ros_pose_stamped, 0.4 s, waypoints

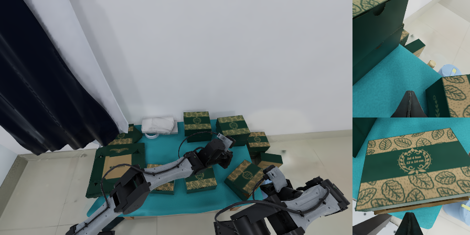R 126 -402 126, 51 31 -80, 46 -88 -4, 0. L 299 -323 97, 36 -80 -49, -80 -53 29, 0. Camera -46 -63 833, 62 -2 -78, -7 -100 -3
right_pose: {position: {x: 0.1264, y: -0.4018, z: 0.1258}, orientation: {x: -0.923, y: -0.221, z: -0.299, w: 0.095}}
right_gripper: {position: 0.0000}
left_pose: {position: {x: 0.2991, y: -0.3229, z: 0.0974}, orientation: {x: 0.791, y: -0.343, z: 0.373, w: 0.342}}
left_gripper: {position: 0.0000}

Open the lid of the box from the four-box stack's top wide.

right_pose: {position: {x: 0.1065, y: -0.4040, z: 0.0731}, orientation: {x: -0.931, y: -0.243, z: -0.261, w: 0.076}}
left_pose: {position: {x: 0.2990, y: -0.3227, z: 0.0935}, orientation: {x: 0.792, y: -0.346, z: 0.369, w: 0.342}}
